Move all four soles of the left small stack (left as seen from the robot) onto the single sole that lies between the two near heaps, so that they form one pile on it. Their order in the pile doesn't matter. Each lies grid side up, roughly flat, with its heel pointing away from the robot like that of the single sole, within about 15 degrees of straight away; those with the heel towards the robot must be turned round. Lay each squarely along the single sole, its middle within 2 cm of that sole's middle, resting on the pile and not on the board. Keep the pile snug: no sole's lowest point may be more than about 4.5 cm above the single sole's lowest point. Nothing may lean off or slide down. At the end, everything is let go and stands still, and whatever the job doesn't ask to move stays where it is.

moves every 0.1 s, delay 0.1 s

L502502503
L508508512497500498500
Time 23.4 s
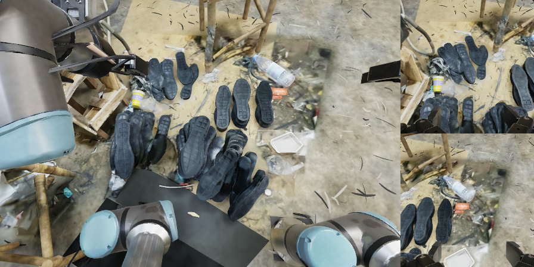C567 R603588320504585553600500493088 L452591331503587550600501492088

L518519525493500497500
L531534540489500495500
L547550554485501495500
L565569563481501495500
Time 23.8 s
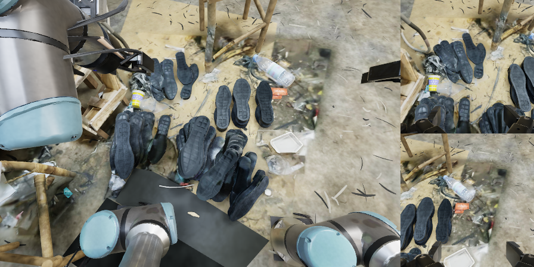C567 R603588320504585553600500493088 L456595336505589546600498492088

L583588566478500496500
L570574550482500497500
L582588545481500499500
L593603537481500501500
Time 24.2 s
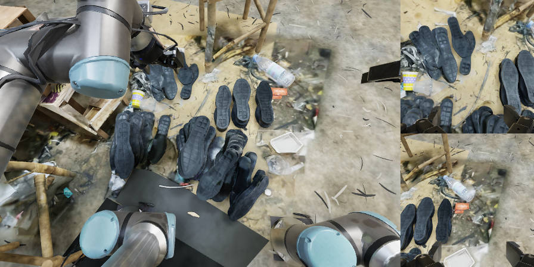C567 R603588320504585553600500493088 L472612351509595530599493493088

L576584527485500502500
L587600519484500503500
L593610509484500505500
L574589504487500504500
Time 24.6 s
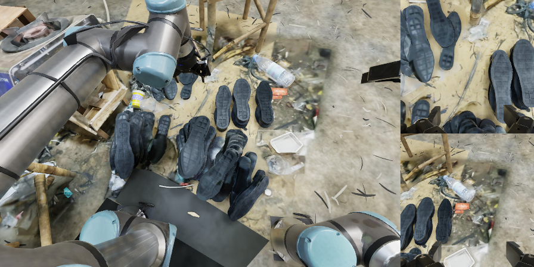C567 R603588320504585553600500493088 L494638359508599515600493494088

L578596496487500506500
L573595489488500506500
L568591485489500507500
L554575485492500506500
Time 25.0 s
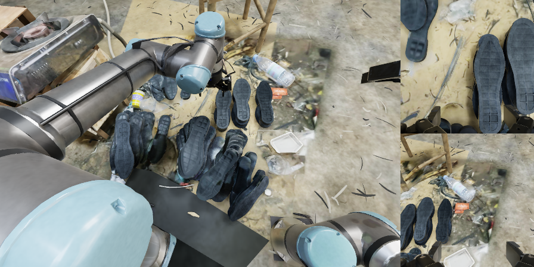C567 R603588320504585553600500493088 L511658359504600505600496494088

L537552489495500504500
L522531493497500503500
L511516496
L506508498
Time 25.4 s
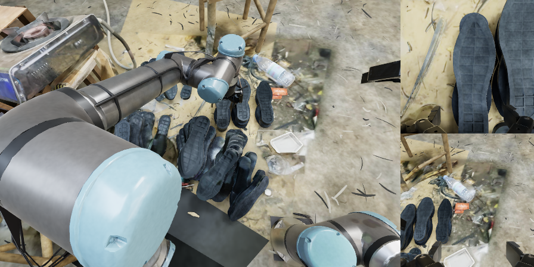C567 R603588320504585553600500493088 L521673356500600499600500494088

L503503500
L501502500
hold
hold
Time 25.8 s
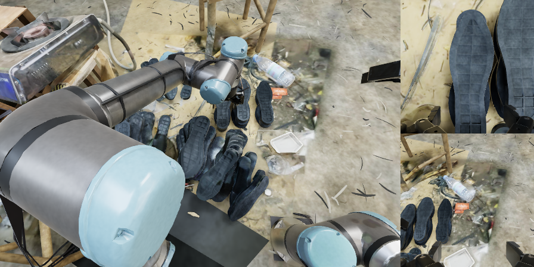C567 R603588320504585553600500493088 L522674356500600499600500494088

hold
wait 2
L500505501500500499480
L500511501500500499480
L500517501501500499480
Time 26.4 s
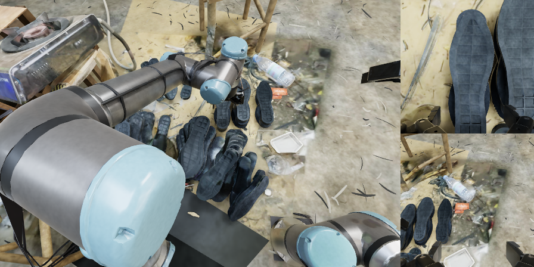C567 R603588320504585553600500493088 L522674356500600499600500494088

L499518501
L499520500
L499521500
L500519500
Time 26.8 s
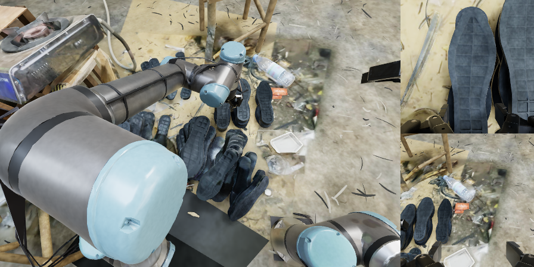C567 R603588320504585553600500493088 L522679356500600500600500494068

L500518500
L500518500
L500515499
L499513499
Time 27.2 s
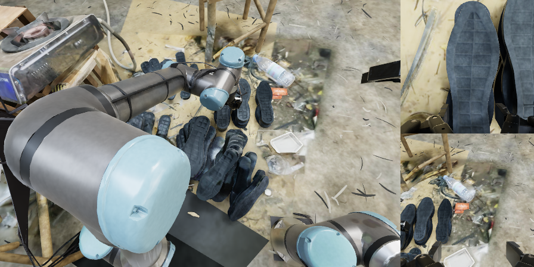C567 R603588320504585553600500493088 L522682356500600500600500494068

L499509499
L499506499
L500503499499500500473
L500501500499500500473
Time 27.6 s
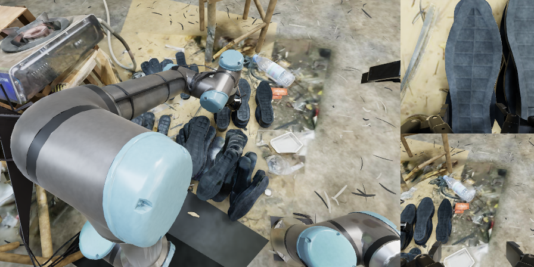C567 R603588320504585553600500493088 L522685356500600500600500494068

L500500500499500500473
hold
L500498500500500500483
L500498500500500500484
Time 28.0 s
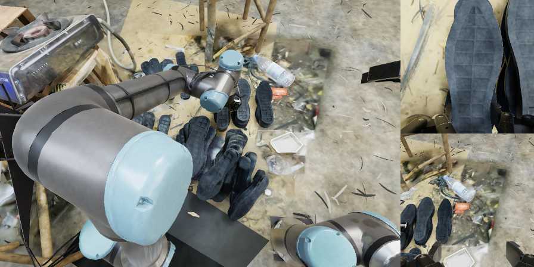C567 R603588320504585553600500493088 L522685356500600499600500494056

L499494502500500500484
L498489503
L495482509500503500490
L491475515501506500490
L488470520501514500490
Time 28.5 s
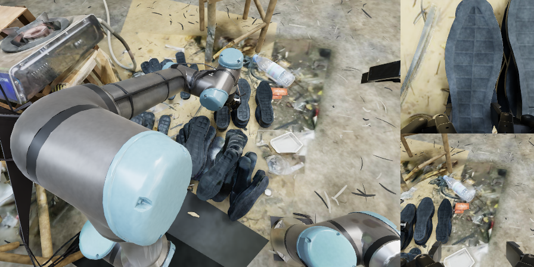C567 R603588320504585553600500493088 L521683357500600499600500493056

L486466523501521500490
L484465524501527500490
L483464524501531500490
L481465522501533500490
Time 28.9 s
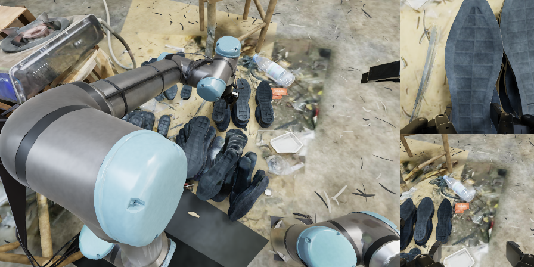C567 R603588320504585553600500493088 L518676362500600499598500479056

L480466521501533500490
L479468517500534500490
L479470515500534500490
L480472512500534500490
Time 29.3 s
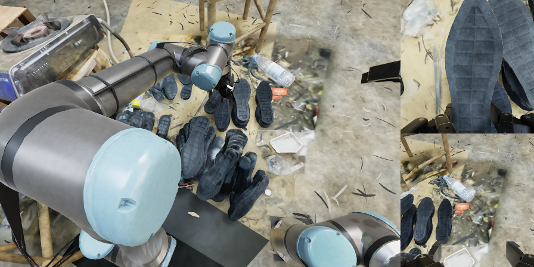C567 R603588320504585553600500493088 L513669366500600499588500452056

L480474509501534500490
L480476507501534500490
L481477506501534500490
L481479504501534500490
